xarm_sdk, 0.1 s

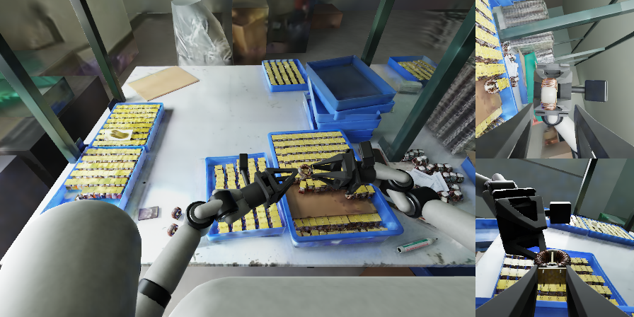R 462 -125 197, 5 100 -1, 97 -5 25, 24. L 448 -63 195, 44 -89 14, -25 3 97, 37. Base. Camera 64 64 643, 71 1 -71, 0 -100 -1
right.set_servo_cartesian([461.9, -125.1, 197.0, 92.9, -75.4, 174.0])
right.set_gripper_position(226)
left.set_servo_cartesian([447.5, -63.1, 195.2, 81.8, -12.4, 27.9])
left.set_gripper_position(350)
base.move(0.0, 0.0, 0.0)

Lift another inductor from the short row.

right.set_servo_cartesian([462.6, -125.9, 198.1, 92.5, -75.4, 174.4])
right.set_gripper_position(165)
left.set_servo_cartesian([447.9, -62.9, 194.1, 82.1, -12.5, 27.9])
left.set_gripper_position(356)
